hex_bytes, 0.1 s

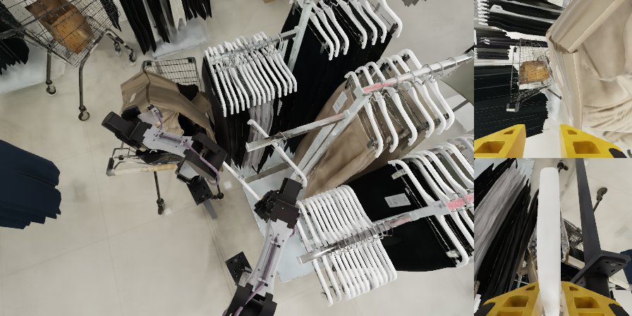R 91 918 183, -24 91 34, -72 7 -69, 12. L -392 873 531, -20 48 86, 29 86 -41, 23. Camera 2122, 0 93 36, 100 0 0

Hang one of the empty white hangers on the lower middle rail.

7B679A7E07CE8277FAFFF800800800800800800BFD
